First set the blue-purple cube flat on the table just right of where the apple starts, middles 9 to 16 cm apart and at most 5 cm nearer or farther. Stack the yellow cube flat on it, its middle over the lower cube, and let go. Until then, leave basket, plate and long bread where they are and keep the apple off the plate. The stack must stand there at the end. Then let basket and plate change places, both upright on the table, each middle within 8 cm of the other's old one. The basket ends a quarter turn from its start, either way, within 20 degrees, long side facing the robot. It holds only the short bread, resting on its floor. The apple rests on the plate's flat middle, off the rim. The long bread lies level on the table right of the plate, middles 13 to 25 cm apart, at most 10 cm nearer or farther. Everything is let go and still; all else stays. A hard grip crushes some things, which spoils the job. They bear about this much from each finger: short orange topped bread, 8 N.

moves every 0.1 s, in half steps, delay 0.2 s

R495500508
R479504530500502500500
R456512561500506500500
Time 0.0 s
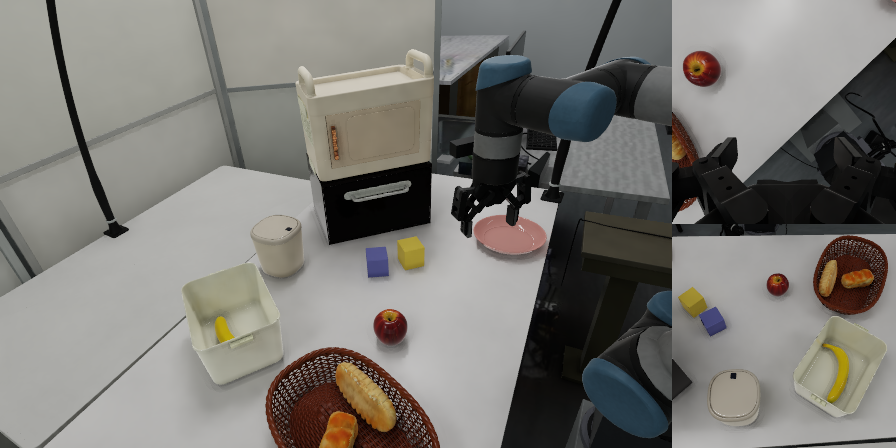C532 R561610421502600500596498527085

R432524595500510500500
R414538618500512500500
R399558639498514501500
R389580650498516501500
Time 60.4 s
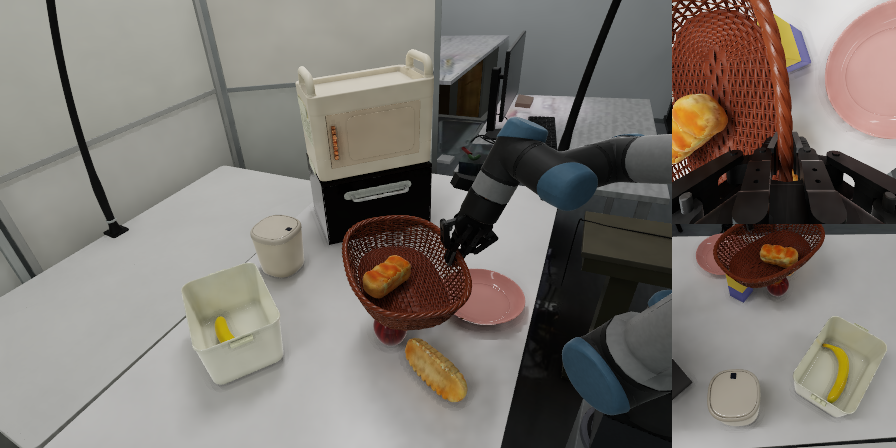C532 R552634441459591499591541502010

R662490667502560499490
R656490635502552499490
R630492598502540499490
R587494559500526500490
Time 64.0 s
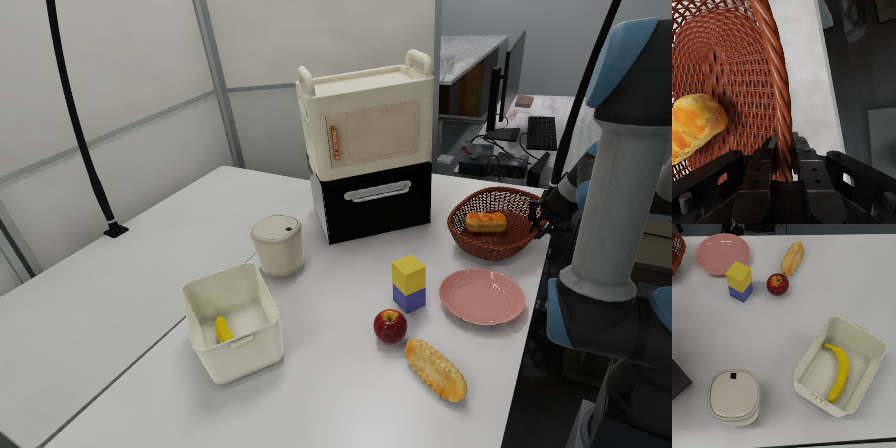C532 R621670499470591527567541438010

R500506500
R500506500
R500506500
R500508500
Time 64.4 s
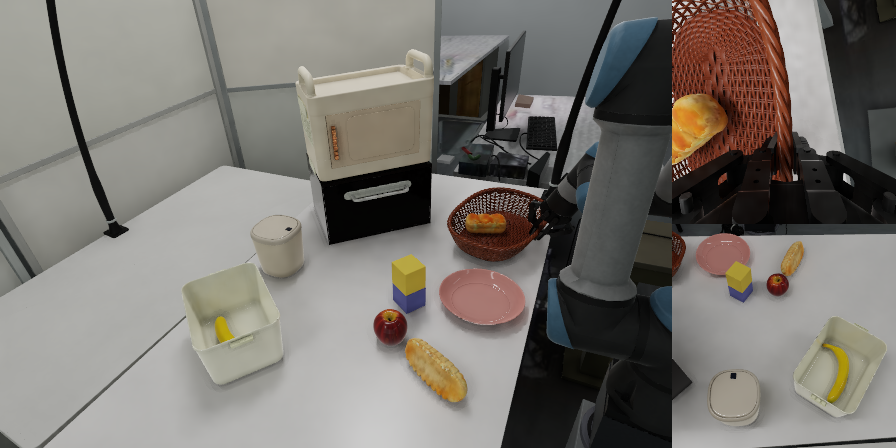C532 R621671500470591527567541438010

R500508500
R500508500
R500506500
R500506500
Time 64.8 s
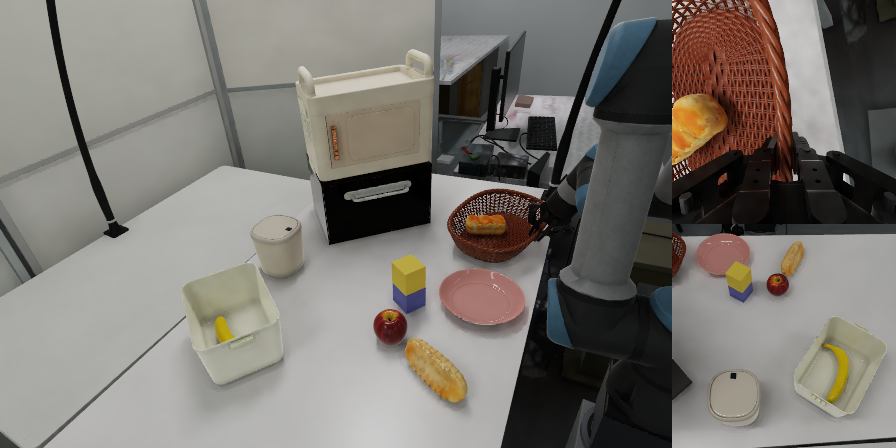C532 R621672500470591527567541438010

hold
hold
hold
hold
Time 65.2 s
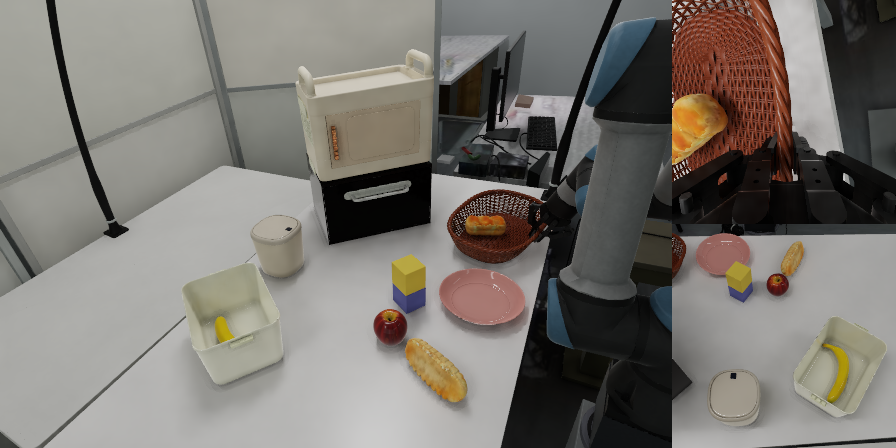C532 R621672500470591527567541438010

R500500500500500500524
R500498500500500500524
R504488495500500500524
R507476493500500500515
R511468491
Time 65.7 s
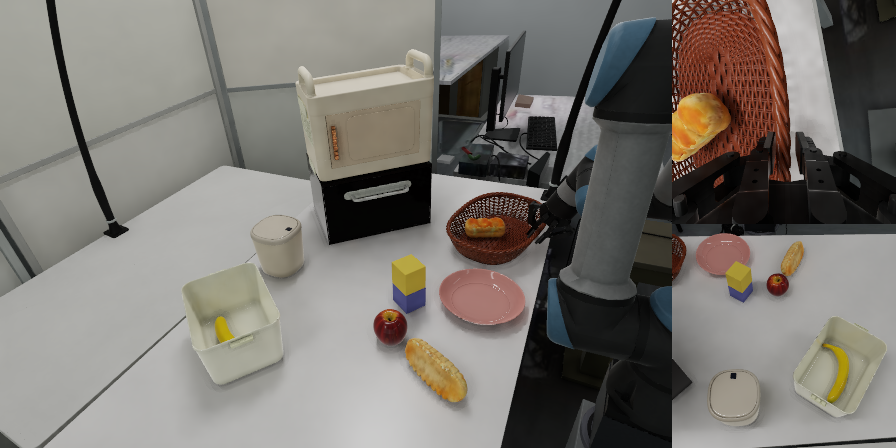C532 R622672499470591527567541438031

R511468491
R511468491
R512468493
R513466494
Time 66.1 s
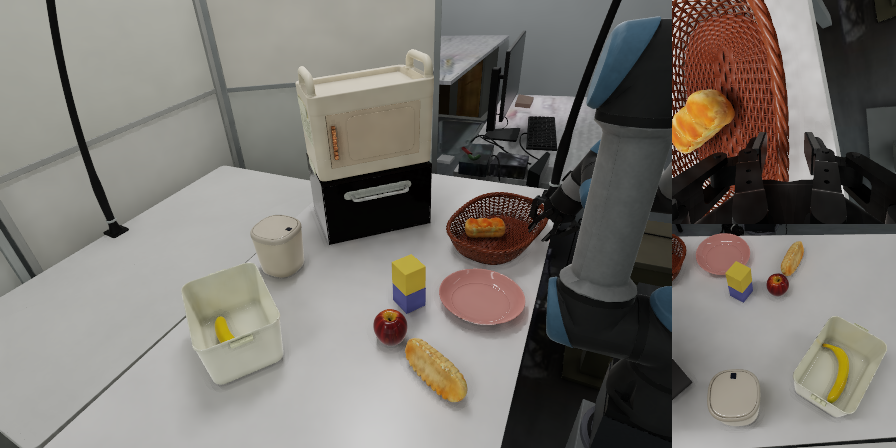C532 R623667497470591527567541438034

R511470495
R508480497
R506492501
R504496502
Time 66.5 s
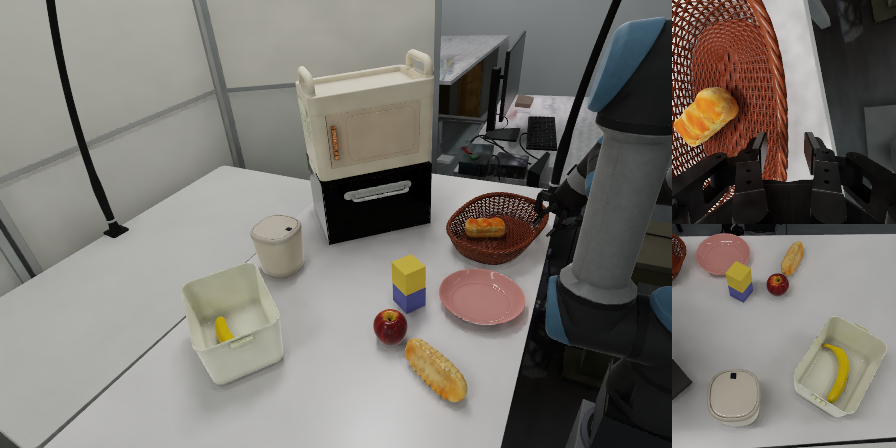C532 R624662496470591527567541438034

R502496503
R502496503
R502496503
hold
R491496496500496496500
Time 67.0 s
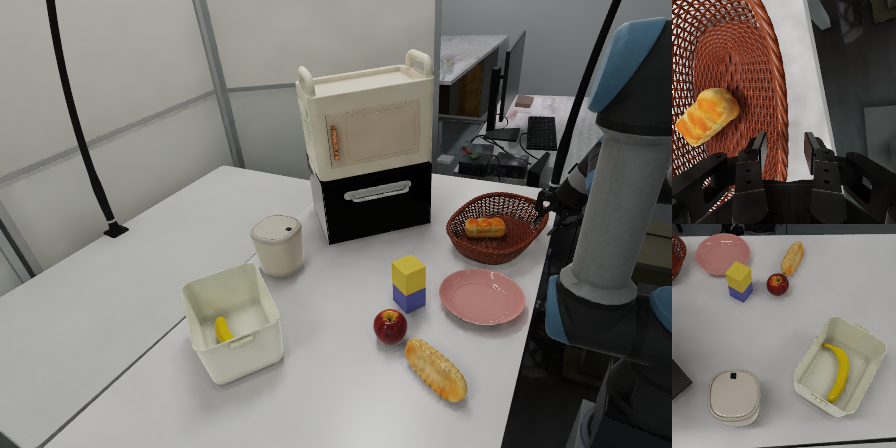C532 R625662496470591527567541438034

R464490487498484489500
R425478471496468479500
R392464452494450471500
R372450432494438461500
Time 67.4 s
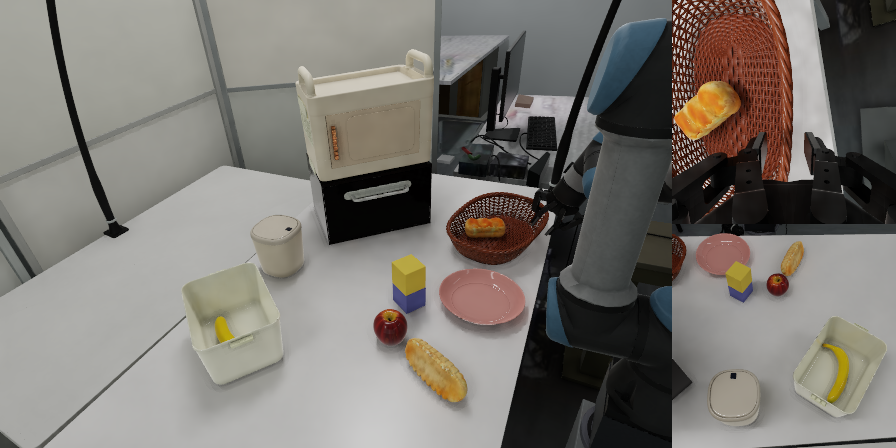C532 R619660494473593524574536444034

R366440414496428455500
R370430402499426453500
R383424397502426454500
R403422398506430456500
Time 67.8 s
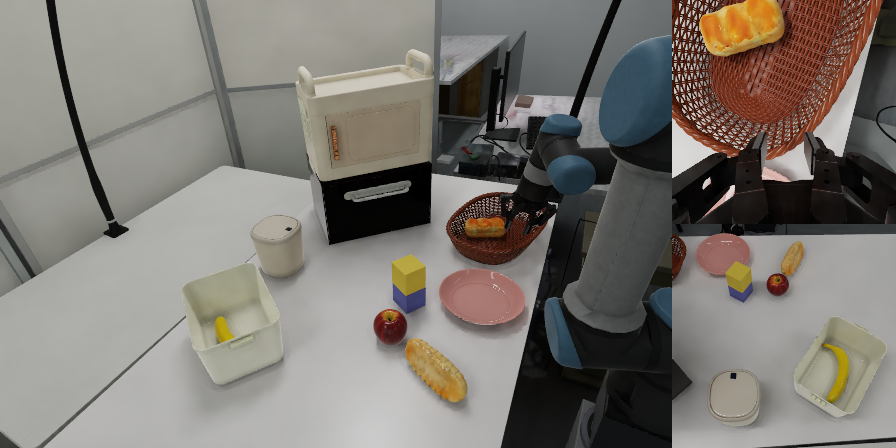C532 R595651480491599513597512480034

R425428408507438462500
R449442426506452472500
R470462453504470483500
R486482478502488492500
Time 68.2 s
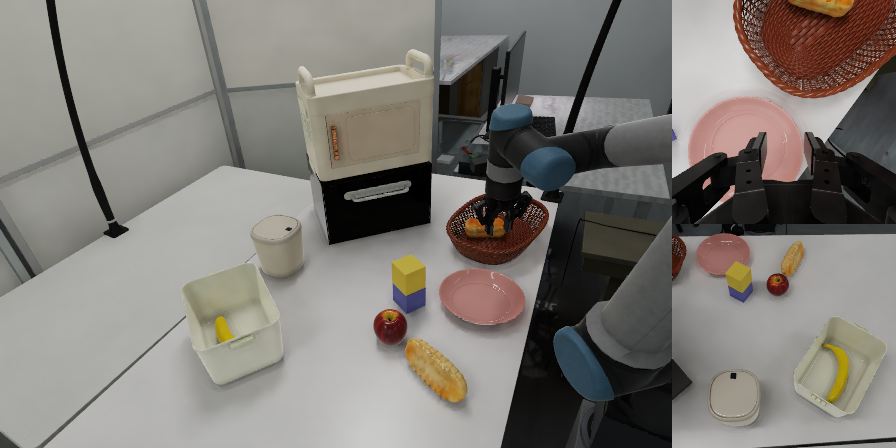C532 R581638463509598516597488519034

R495494496
hold
hold
hold
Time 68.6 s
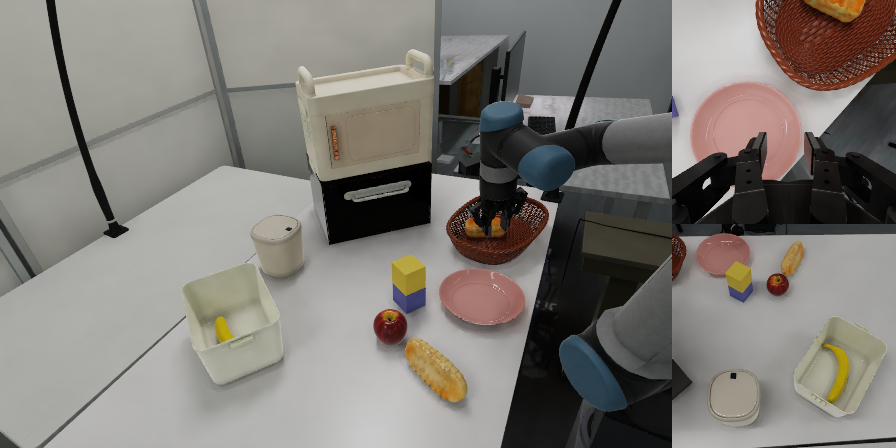C532 R579636460512598517596484524034

hold
R495506496501496497500
R483526487502484492500
R463554471505470482500
R449580452507456474500
R441596433513446468500
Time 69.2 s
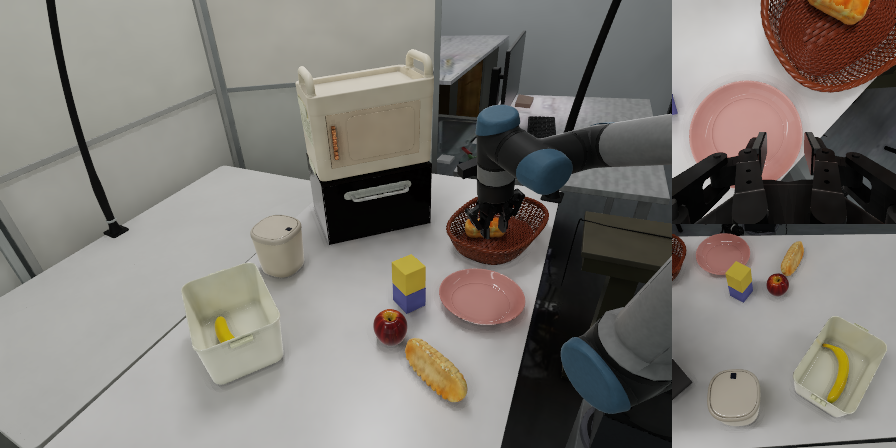C532 R576639458515597520592479532034

R439602415515438464500
R446598399519434462500
R457588390521434463500
R472572388524436466500
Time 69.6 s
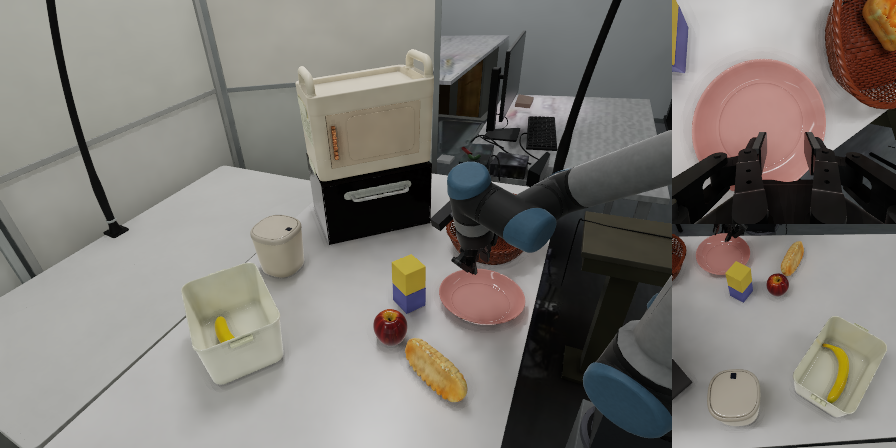C532 R565656444525590537568457559034

R486556395523442469500
R499538408522450474500
R506526430519462481500
R507516455511476488500
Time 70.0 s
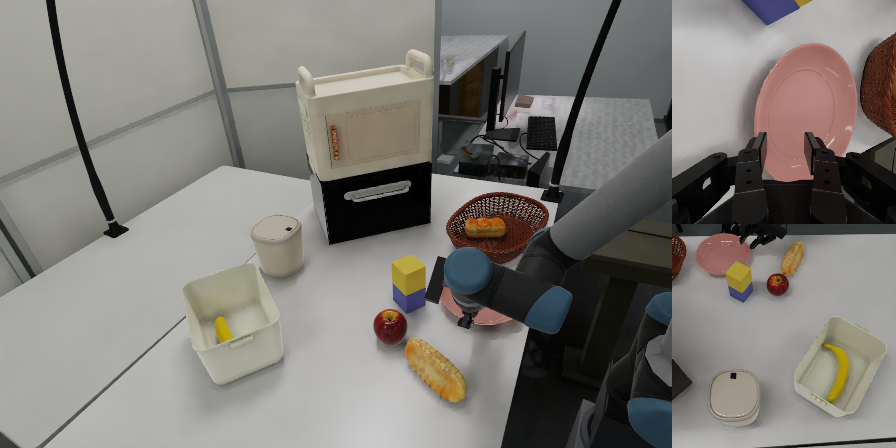C532 R561667426523578559533437570034

R506508480506488494500
R505504492
R503502498
R503502498
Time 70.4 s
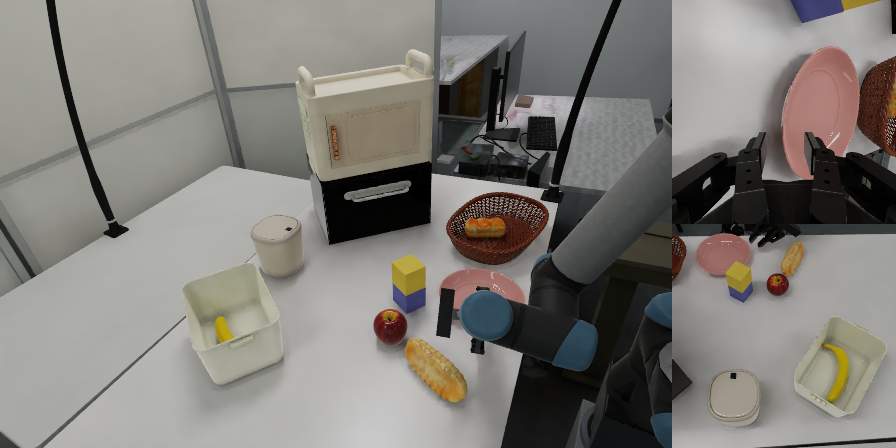C532 R561669420520573565522432570034

R503502498
R503502498
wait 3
R504508507500500500486
R506514513500500500486
R506520517499502498487
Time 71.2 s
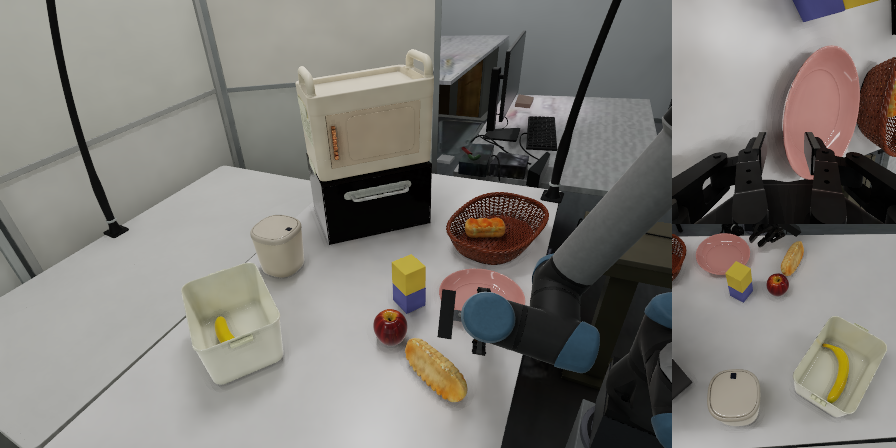C532 R561669420520573565522432570033

R505518516
R504516514
R503514512
R502510511
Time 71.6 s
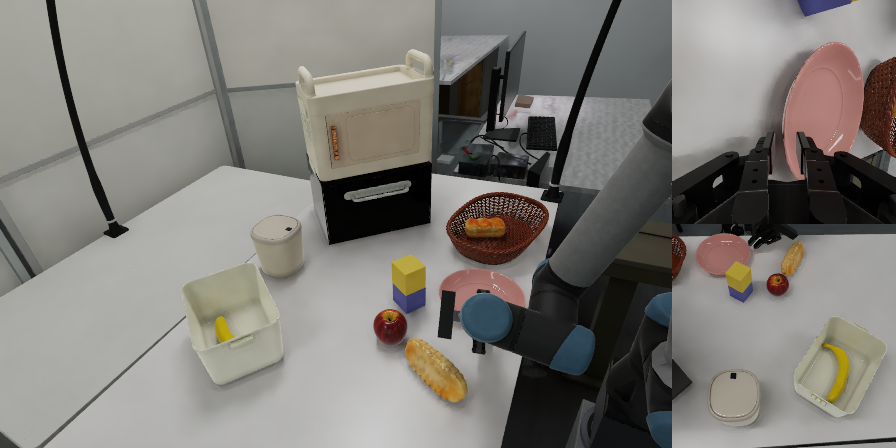C532 R563672423521573565522432570020

R502510511
R504510510
R504512510
R503510508
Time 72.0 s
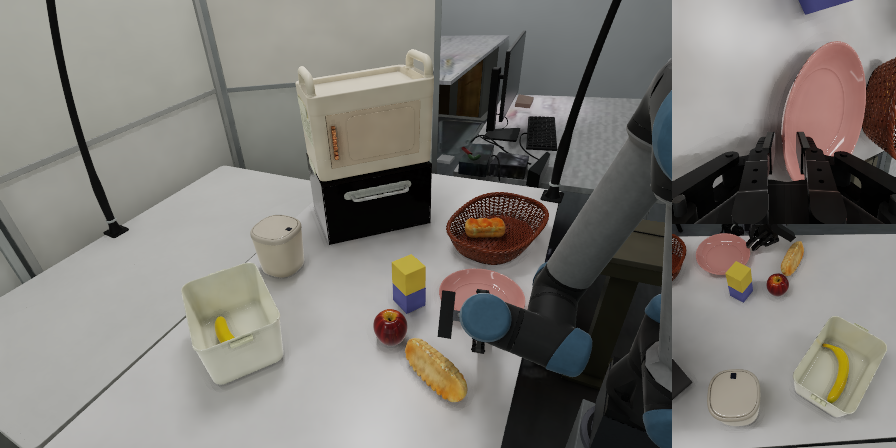C532 R563674425521573565522432570020

R503508508
R503508508
R503508508
R502508506
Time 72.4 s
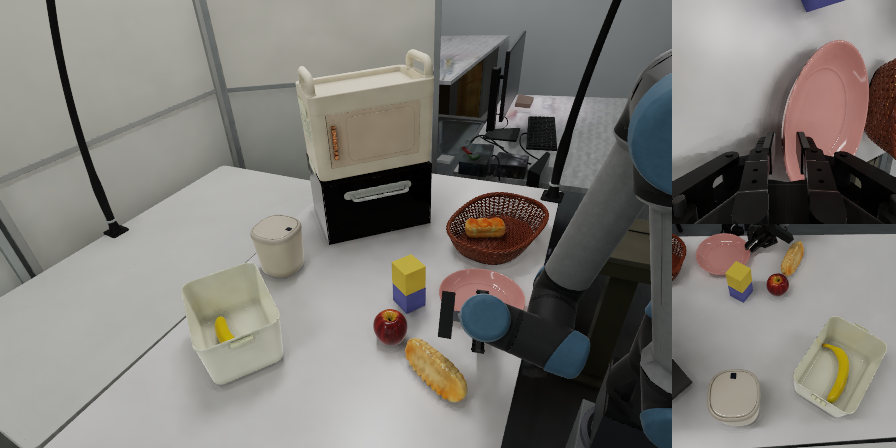C532 R563675426521573565522432570020

R502506503
R502506503
R502504503
R502506506
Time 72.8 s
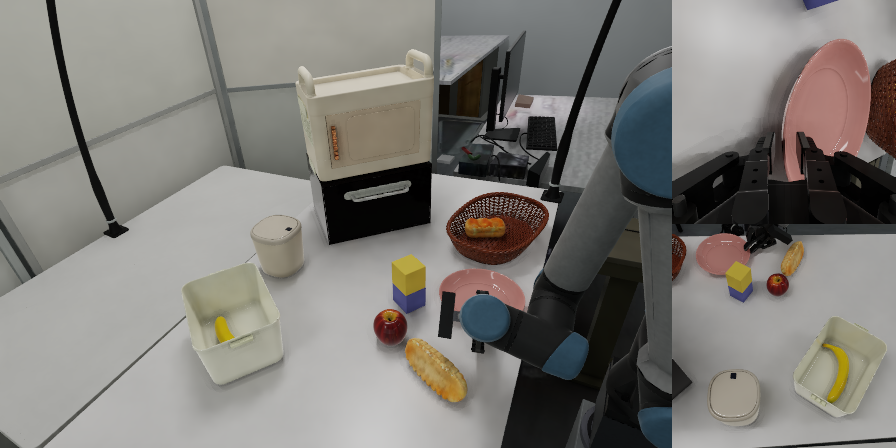C532 R564676427521573565522432570020

R502504506
R502506506
R502504503
R502506503
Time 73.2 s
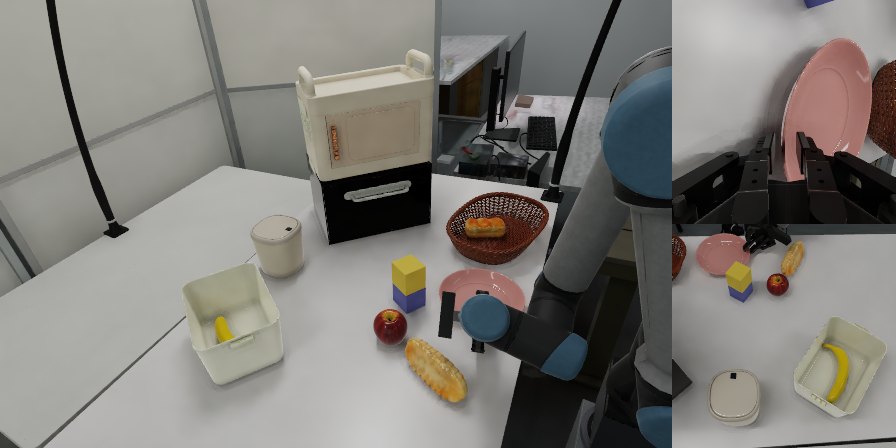C532 R564677428521573565522432570020

R502506503
R500506504
R500504504
R502504503
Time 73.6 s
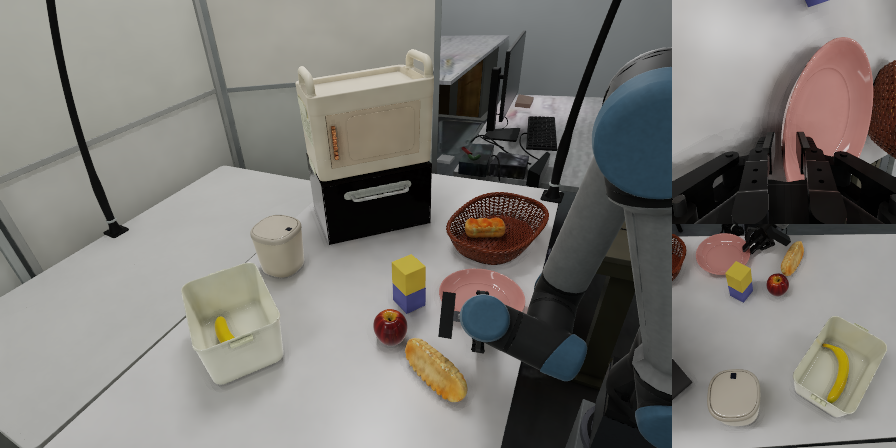C532 R564678428521573565522432570020

hold
hold
hold
hold
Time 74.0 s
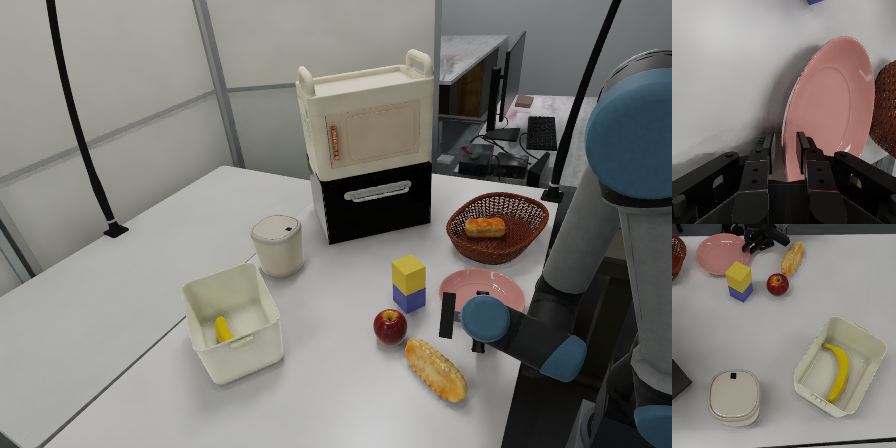C532 R564678429521573565522432570020

R498500501500500500479
R498498501500500500479
R498498501500500500481
R500498500501500502495
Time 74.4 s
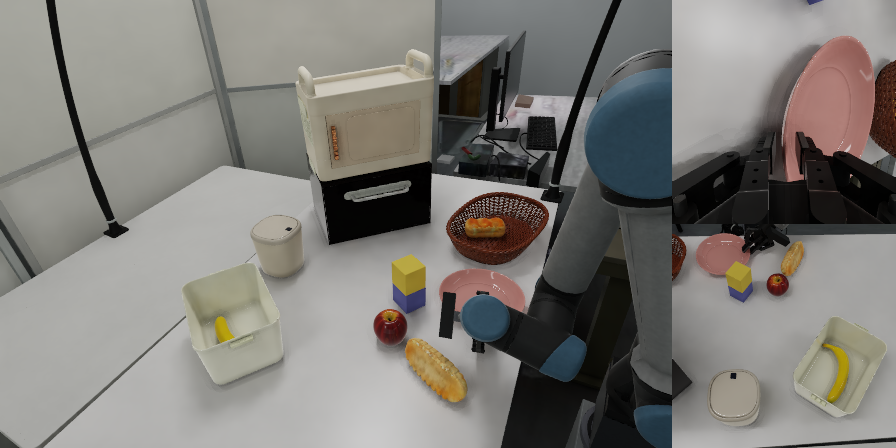C532 R564678429521573565522432570005

R500500500501500502495
R500500500500500500495
hold
hold
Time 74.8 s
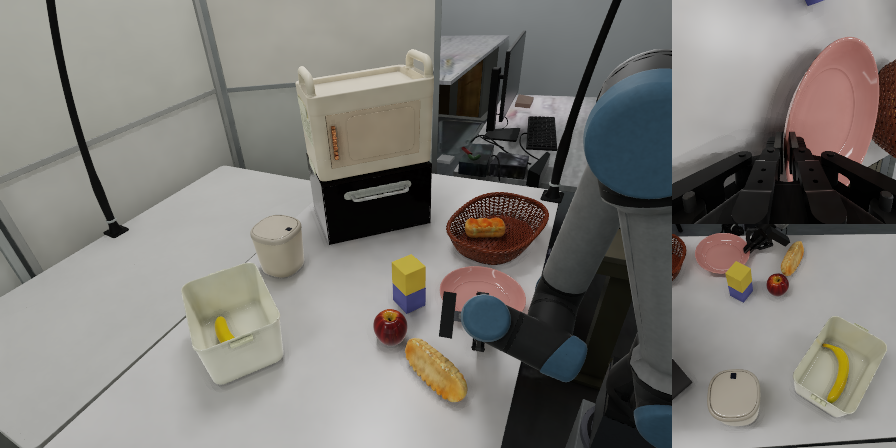C532 R564678429521573565522432570005

R498486501
R500476500
R500466500
R500466500
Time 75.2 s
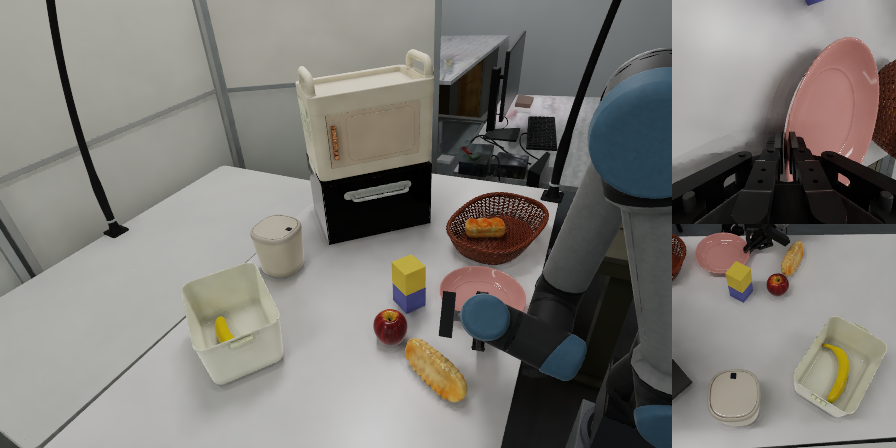C532 R564676429521573565522432570005

R498466501
R498480501
R498492501
hold
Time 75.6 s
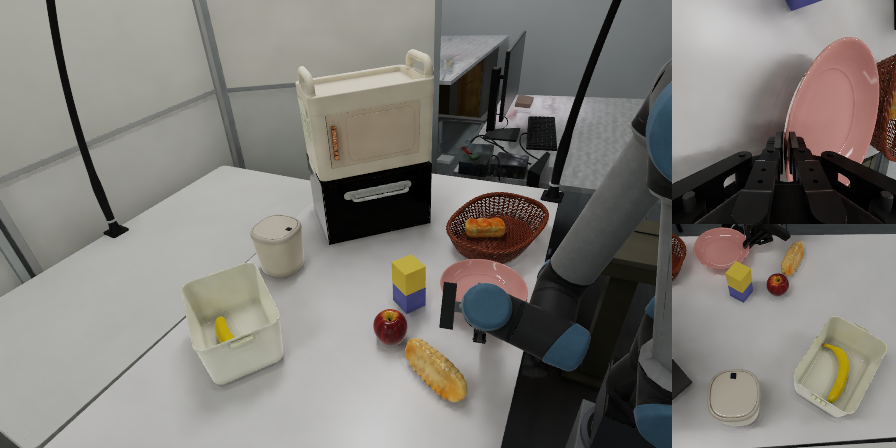C532 R564671429521573565522432570005

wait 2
R500492496500498500495
R502476480500494500495
R502456458500488500495
R508442438500482500495
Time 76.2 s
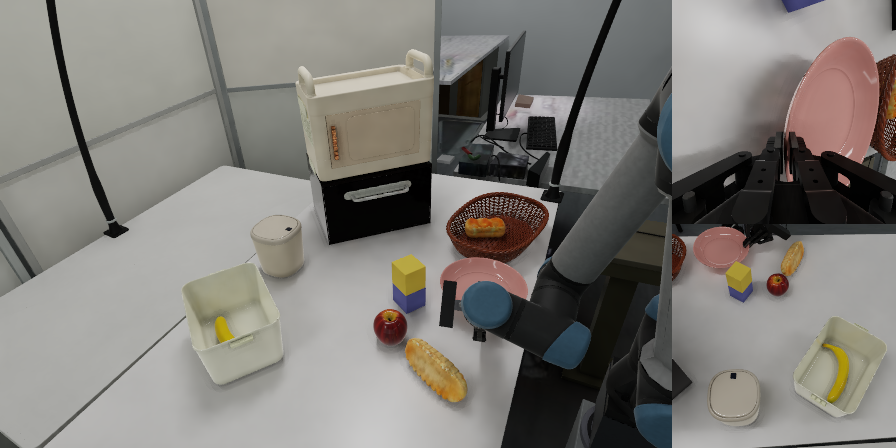C532 R564669428520573565521432570005

R516438428498478501495
R525440427498478501495
R530450431500480500495
R528464442500484500495
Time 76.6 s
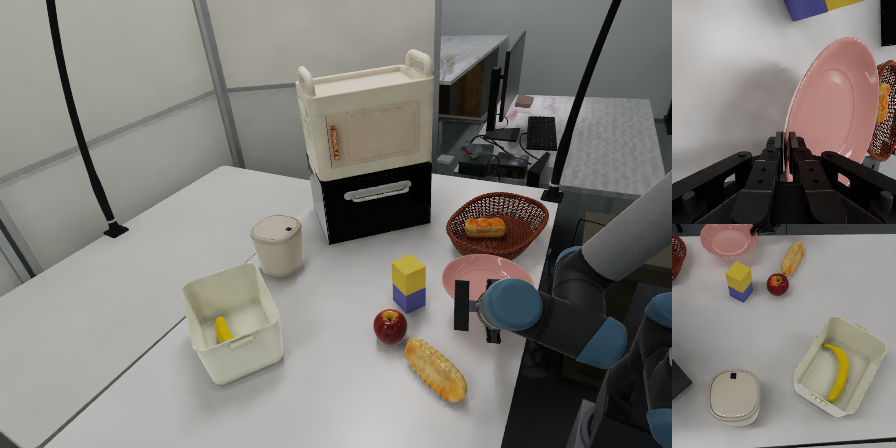C532 R567658416512574567513432572005

R521480463500488500495
R511492484
R506500494
R502504496
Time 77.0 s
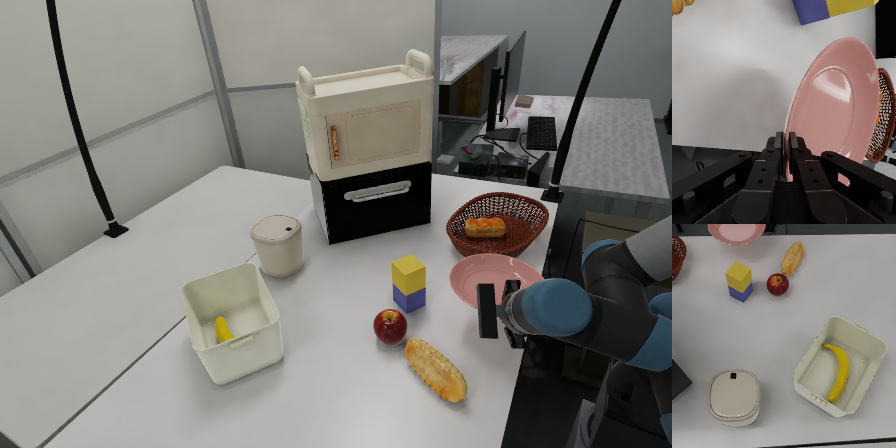C532 R570653409506573568507432573005

R502504496
R502502499
hold
R485498495500496500495
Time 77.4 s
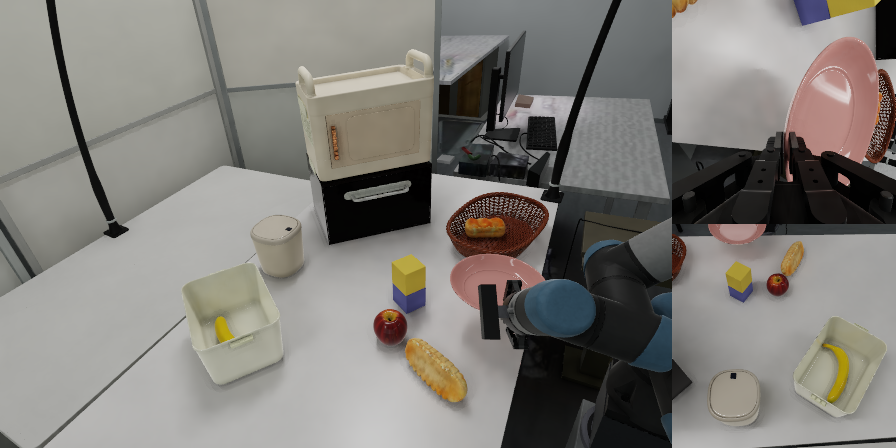C532 R570653409506573568507432573005

R439492482500482500495
R375484459500464500495
R318484425500448500495
R290494389500440500495
R289510356500436500495
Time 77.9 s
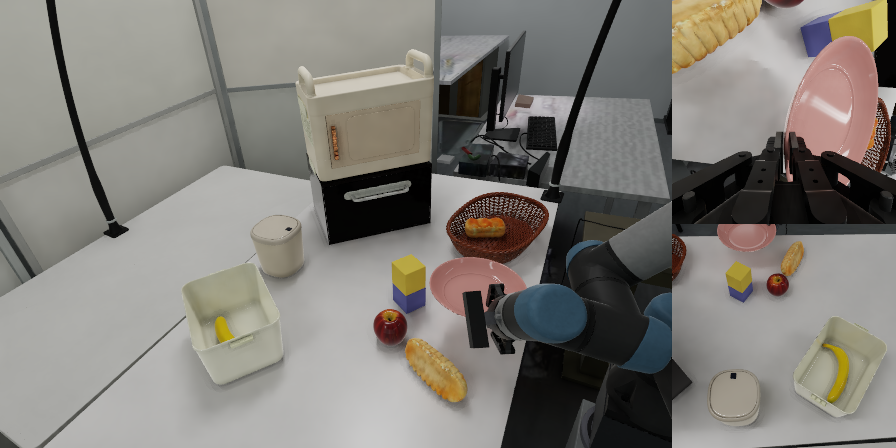C532 R552651402494573568493432573005

R314522340500440500495
R356528350500450500495
R410522391500468500495
R460512447500486500495
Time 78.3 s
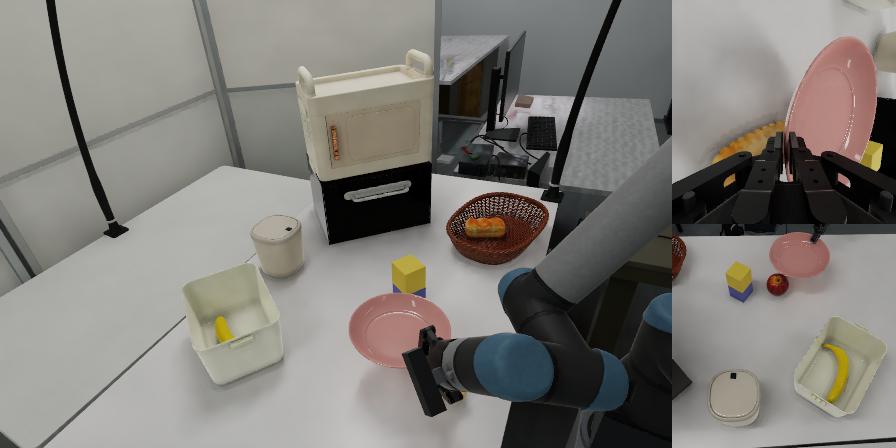C532 R518654375470573561467432565005

R489502486
R497498499
R497498499
hold
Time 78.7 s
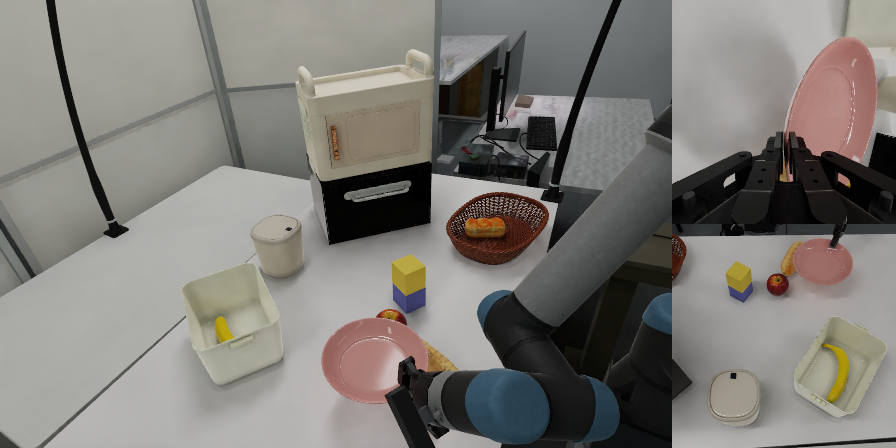C532 R513656369466573559463432563005

hold
R487522472500492500495
R471572409500476500495
R467620353500462500495
R480616359501464502495
R494564423500480500495
R499518479500494500495
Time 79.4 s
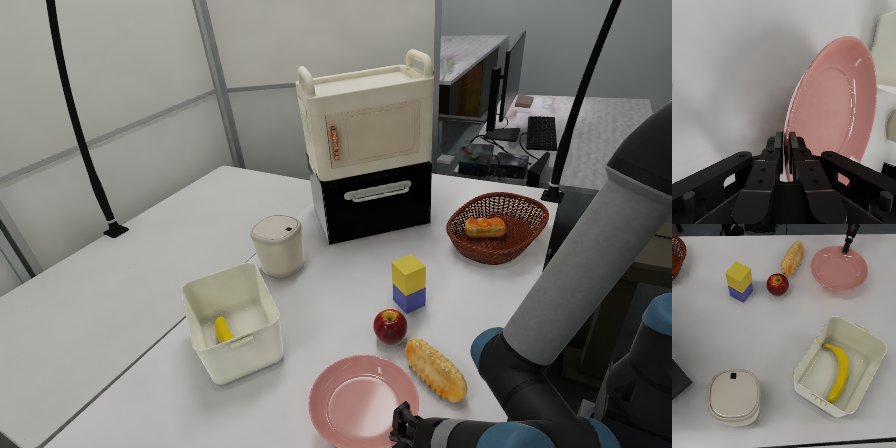C532 R508672348456573552452432555005

hold
hold
hold
hold
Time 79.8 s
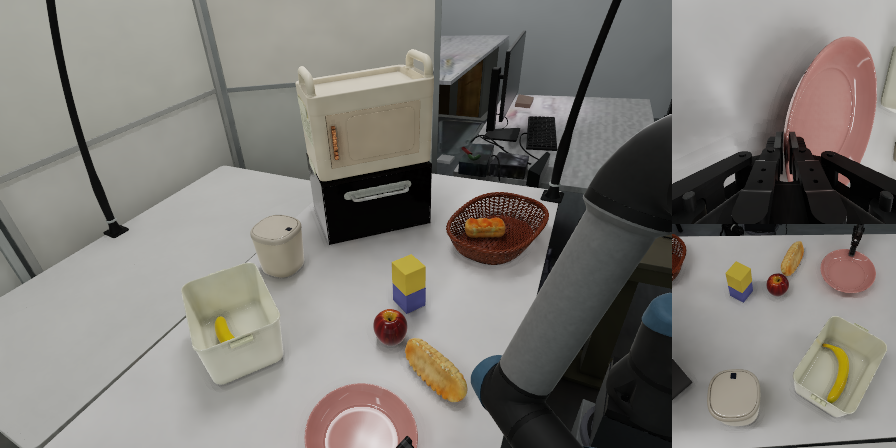C532 R508675346454573550450432554005

R500502500
R500506500
R500508500
R500508500
R500506500
R500506500
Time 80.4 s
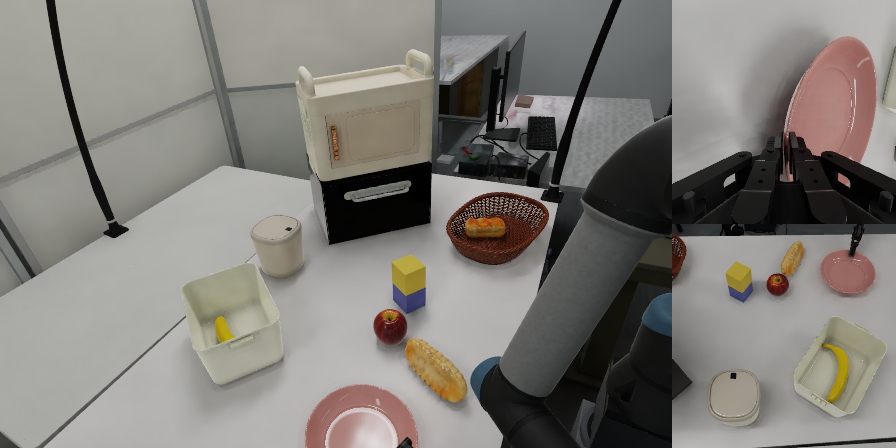C532 R508676346454573550450432554005

R500506500
R500506500
R500506500
R500506500
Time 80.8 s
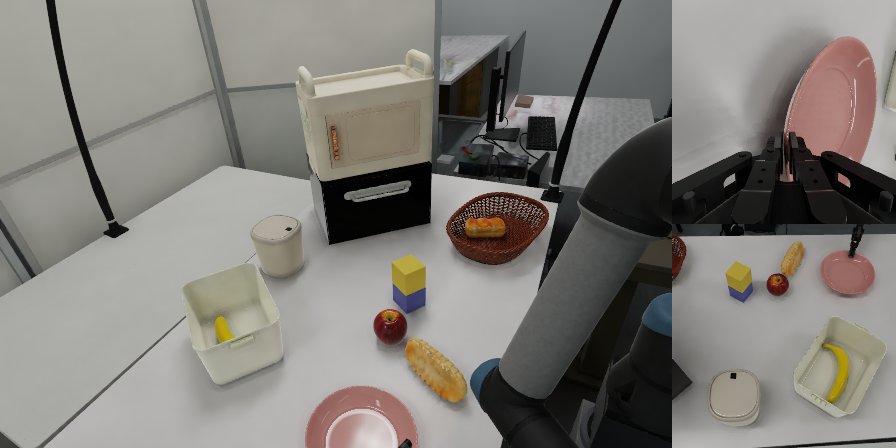C532 R508677346454573550450432554005

R500506500
R500506500
R500506500
R500506500
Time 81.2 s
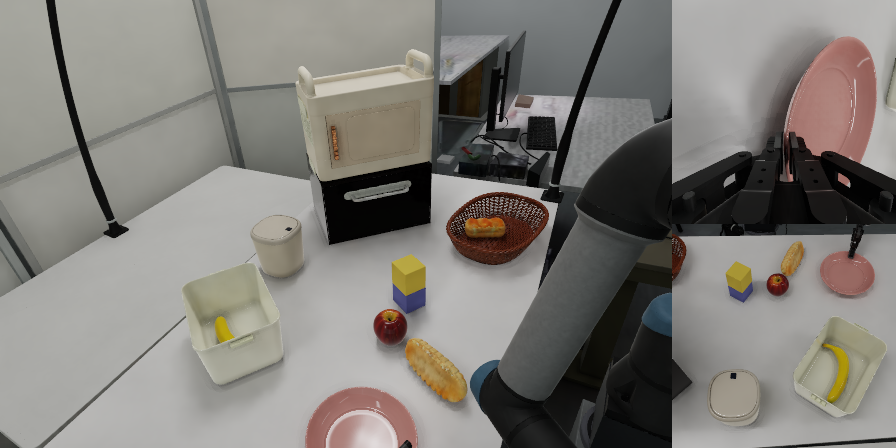C532 R508678346454573550450432554005

hold
hold
hold
hold
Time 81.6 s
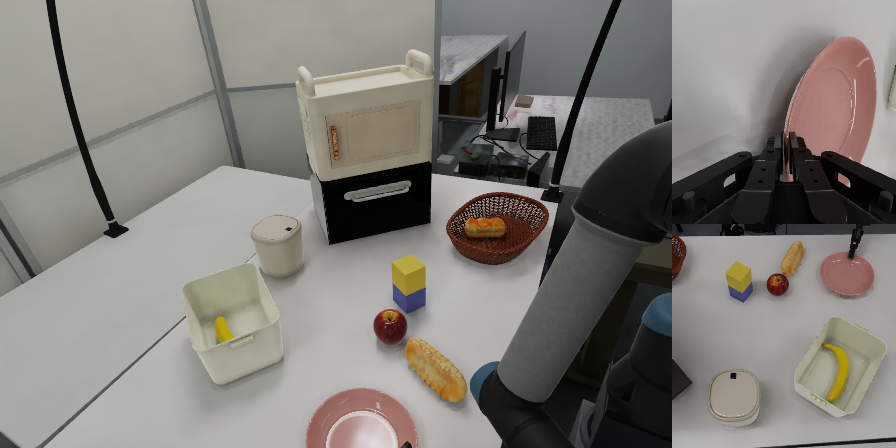C532 R508678346454573550450432554005

R500500500500500500514
R500500500500500500514
R506490494500500500514
R511482488
R515474483
